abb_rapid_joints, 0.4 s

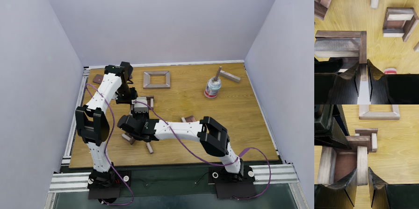R joints 72 121 97 -23 66 44, 295 124 164, 95 -2 -31, -2 -100 2, 17. L joints -17 109 103 -83 5 -105, 344 158 168, -1 -10 -100, 100 -2 -1, 9. Camera -171 49 970, 53 0 -85, -4 -100 -2
T_ROB_R: MoveAbsJ [72.2,120.7,96.6,-22.7,65.8,43.8], vmax, fine, tool0;
T_ROB_R: g_MoveTo 16.7;
T_ROB_L: MoveAbsJ [-17.2,109.1,103.1,-82.6,4.6,-104.7], vmax, fine, tool0;
T_ROB_L: g_MoveTo 9.0;

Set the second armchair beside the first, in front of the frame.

T_ROB_R: MoveAbsJ [72.1,120.7,96.8,-23.1,65.8,43.9], vmax, fine, tool0;
T_ROB_R: g_MoveTo 10.9;
T_ROB_L: MoveAbsJ [-17.2,109.1,103.1,-82.6,4.8,-104.7], vmax, fine, tool0;
T_ROB_L: g_MoveTo 7.2;
